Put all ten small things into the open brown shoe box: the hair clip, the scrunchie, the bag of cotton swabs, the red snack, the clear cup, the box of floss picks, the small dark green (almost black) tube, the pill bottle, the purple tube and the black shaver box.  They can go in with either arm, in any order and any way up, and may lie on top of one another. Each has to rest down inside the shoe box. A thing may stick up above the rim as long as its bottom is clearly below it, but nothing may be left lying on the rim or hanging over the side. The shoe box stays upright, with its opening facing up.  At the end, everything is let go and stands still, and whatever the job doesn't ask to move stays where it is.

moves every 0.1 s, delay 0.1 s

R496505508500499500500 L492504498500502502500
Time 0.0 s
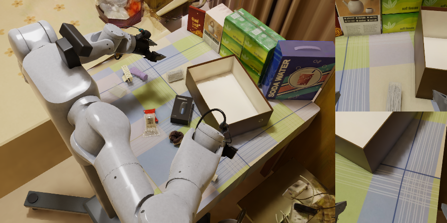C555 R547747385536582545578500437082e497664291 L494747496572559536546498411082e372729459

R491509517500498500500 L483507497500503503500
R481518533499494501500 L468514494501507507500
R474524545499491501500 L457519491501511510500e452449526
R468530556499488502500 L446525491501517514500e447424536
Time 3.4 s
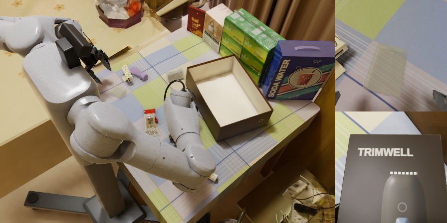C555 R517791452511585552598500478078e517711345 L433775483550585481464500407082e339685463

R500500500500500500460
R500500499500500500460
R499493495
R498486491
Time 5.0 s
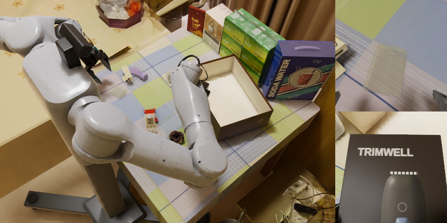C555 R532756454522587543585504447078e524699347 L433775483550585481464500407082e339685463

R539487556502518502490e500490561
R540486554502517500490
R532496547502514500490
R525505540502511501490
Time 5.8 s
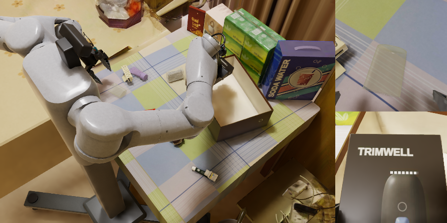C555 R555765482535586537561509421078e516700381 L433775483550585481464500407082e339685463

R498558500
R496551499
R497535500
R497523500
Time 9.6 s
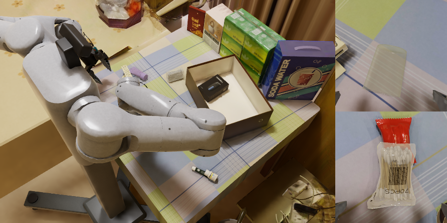C555 R479774427518596523598479508082e526692363 L433775483550585481464500407082e339685463

hold
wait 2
R502508504500501500494
R503517507500502500494
R503527507499503500500
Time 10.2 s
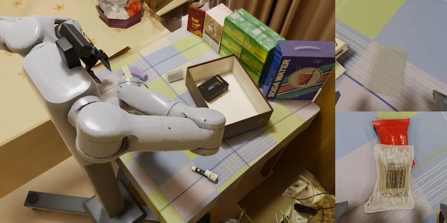C555 R481777429519595523598479506077e525693364 L433775483550585481464500407082e339685463

R503531507499503500500
R502526505
R501520502
R501515501
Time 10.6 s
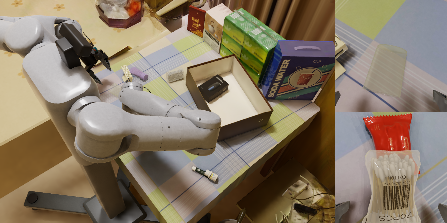C555 R482787431520595522598479504076e523697366 L433775483550585481464500407082e339685463

R501513501
R501512502
R501512501
R501508500
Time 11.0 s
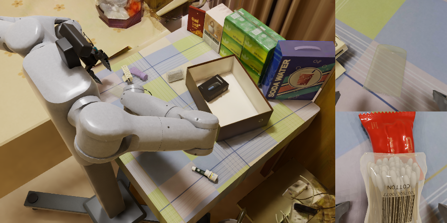C555 R483791432520595522598479504076e522699367 L433775483550585481464500407082e339685463

R500503499
hold
hold
R499501499500501500460
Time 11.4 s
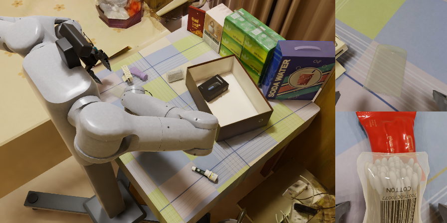C555 R483792432520596522598479504076e522700367 L433775483550585481464500407082e339685463

R499501499500501500460
R499501499500500501460
R500500500500500501460
R500500499500500500460
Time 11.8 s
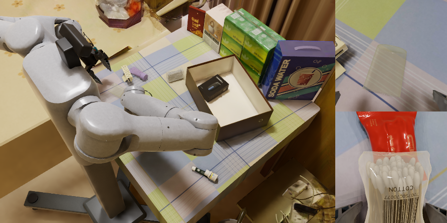C555 R483792432519596522598479503054e522700367 L433775483550585481464500407082e339685463

R500500499499500500460
R500493499
R500485500
R502467502
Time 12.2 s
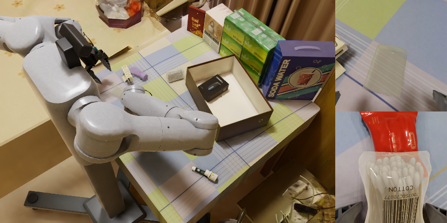C555 R482790432519596521598480503054e523698367 L433775483550585481464500407082e339685463

R503455501
R510448505502499498490
R517447506502498498490
R532455509502498497490
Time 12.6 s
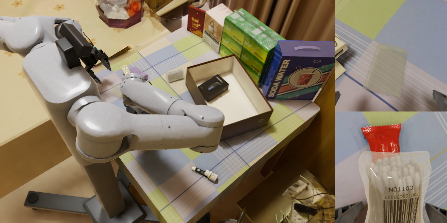C555 R484771432519596521598480505054e526688365 L433775483550585481464500407082e339685463

R543463511503498496490e510459483
R555475511502498496490e508463479
R566481514502497495490
R572487513502498495490
